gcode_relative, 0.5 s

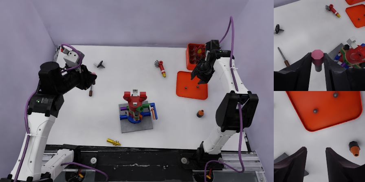R 382 -302 162, 34 -2 -94, -53 -83 -18, 32. L 285 196 338, 79 -54 -31, -51 -84 15, 20. Camera -166 15 965, 51 0 -86, 0 -100 0

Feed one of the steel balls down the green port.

T1 G91 G1 X31.3 Y-38.0 Z-47.7 A-5.4 B6.6 C-16.1 S32.0
T2 G91 G1 X0.0 Y0.0 Z0.0 A0.0 B0.0 C0.0 S0.0
